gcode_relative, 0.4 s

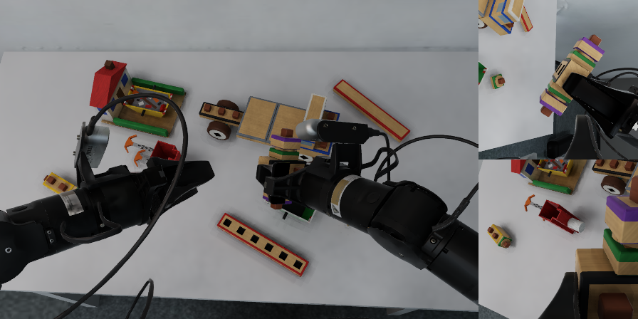R 240 -33 279, 52 54 -66, 21 -83 -51, 63. L 195 81 368, 46 -79 -41, -1 -46 89, 51. Camera 1 -6 849, 41 6 -91, 1 -100 -6

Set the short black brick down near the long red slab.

T1 G91 G1 X-3.3 Y14.0 Z-3.8 A8.7 B12.4 C-5.1 S21.8
T2 G91 G1 X3.2 Y4.3 Z-7.6 A3.5 B-4.3 C-0.9 S49.6
